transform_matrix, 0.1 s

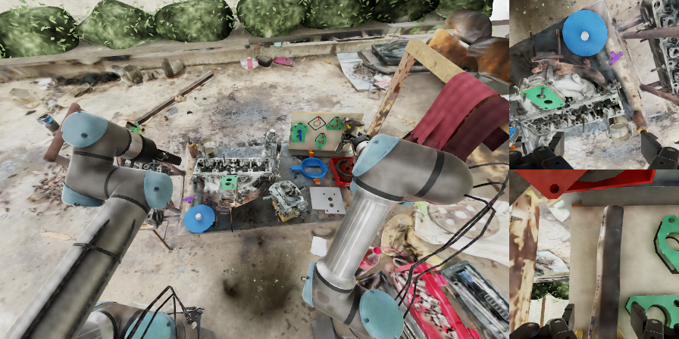R 731 -505 198, 93 -14 -34, 16 99 3, 64. L 480 285 376, 48 -23 -85, 42 91 0, 82. Camera -43 26 924, 63 -4 -77, -8 -100 -2
right matrix: -0.329 0.160 0.931 0.731 0.085 0.986 -0.140 -0.505 -0.941 0.033 -0.338 0.198; gripper: 0.064
left matrix: -0.770 0.421 0.478 0.480 0.356 0.907 -0.226 0.285 -0.529 -0.003 -0.849 0.376; gripper: 0.082

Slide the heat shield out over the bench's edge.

right matrix: -0.329 0.161 0.931 0.721 0.085 0.986 -0.141 -0.504 -0.941 0.032 -0.338 0.203; gripper: 0.077
left matrix: -0.771 0.421 0.478 0.480 0.356 0.907 -0.226 0.285 -0.529 -0.004 -0.849 0.377
